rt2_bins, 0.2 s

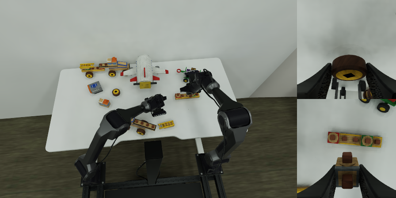R 377 -254 145, 25 3 -97, 12 -99 0, 31. L 385 -37 50, 50 8 -86, -20 98 -3, 51. Camera -145 19 1007, 50 -3 -87, -7 -100 -1

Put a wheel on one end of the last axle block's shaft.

0 128 128 128 128 128 128 255 123 126 144 118 123 113 228
